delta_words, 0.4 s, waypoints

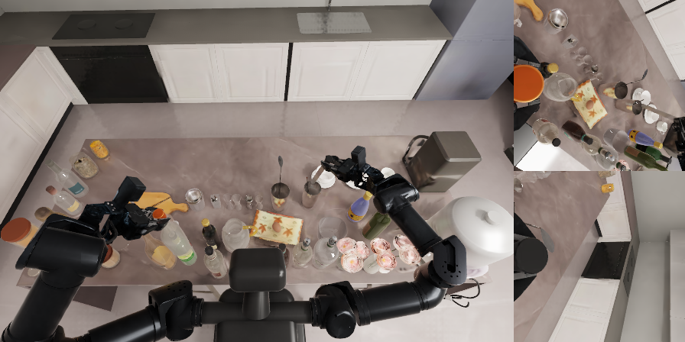R 275 894 656, -67 32 67, 70 -2 71, 28. L -287 711 325, 46 77 44, 69 0 -72, 30. Camera 1297, -1 82 57, 100 1 0

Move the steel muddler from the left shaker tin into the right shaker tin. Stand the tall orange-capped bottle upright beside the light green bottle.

R right 1 down 27 near 1 tipnear 1 close 28 L down 57 close 30
